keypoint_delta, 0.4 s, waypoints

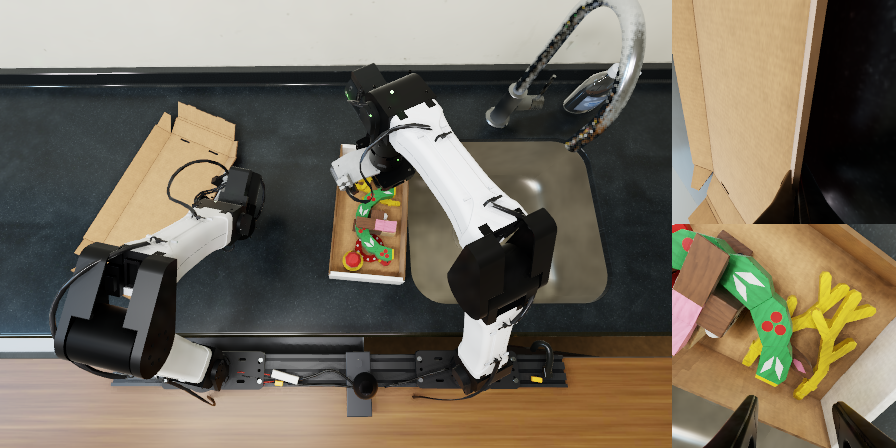R 85 657 277, 4 100 0, -46 2 89, 39. L -306 757 221, -68 69 26, 63 72 -28, 2. Camera 780, -1 96 26, 100 1 0

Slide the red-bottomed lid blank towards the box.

R500500500498500504502500496 L561497436511500518517507517
